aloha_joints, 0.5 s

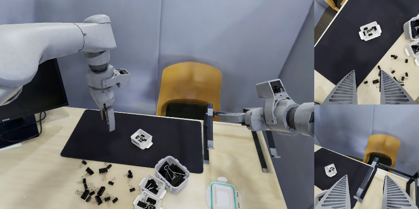R joints -49 -73 -14 -123 113 -64 -32, 595 -211 290, 70 32 -64, 42 -91 0, 88. L joints -33 18 137 -60 -68 58 -60, 604 230 187, 0 0 -100, -80 -60 0, 59. Camera 20 12 800, 76 5 -65, 9 -100 3
[-0.572, 0.321, 2.398, -1.042, -1.194, 1.008, -1.049, 0.49, -0.849, -1.271, -0.241, -2.142, 1.964, -1.117, -0.560, 0.74]

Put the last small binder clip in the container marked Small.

done
